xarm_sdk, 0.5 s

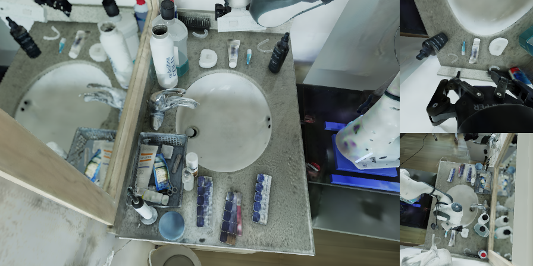R 474 -291 186, -10 -43 -90, 99 5 -13, 88. Camera 518 457 788, 5 -46 -89, -99 -12 0
arm.set_servo_cartesian([473.6, -290.9, 186.3, -171.5, 24.7, 96.2])
arm.set_gripper_position(850)

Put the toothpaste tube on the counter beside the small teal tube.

finish()
